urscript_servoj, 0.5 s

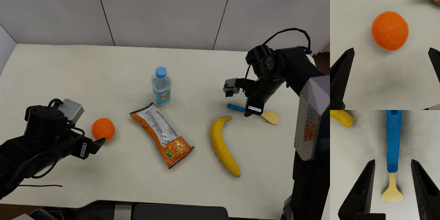R joints 10 133 -112 71 0 -62, 380 -252 26, 0 0 -100, 96 -29 0, 47. L joints -25 75 -47 26 3 -4, 234 229 123, 58 -21 -79, -35 -94 -1, 96. Camera 56 10 665, 43 2 -90, 5 -100 0
servoj([0.1688, 2.3214, -1.9620, 1.2370, 0.0068, -1.0763]) # right
rq_move(133) # right
servoj([-0.4413, 1.3116, -0.8211, 0.4508, 0.0444, -0.0634]) # left
rq_move(3) # left

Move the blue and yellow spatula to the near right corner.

servoj([0.1679, 2.3163, -1.8834, 1.1602, 0.0089, -1.0749]) # right
rq_move(139) # right
rq_move(0) # left
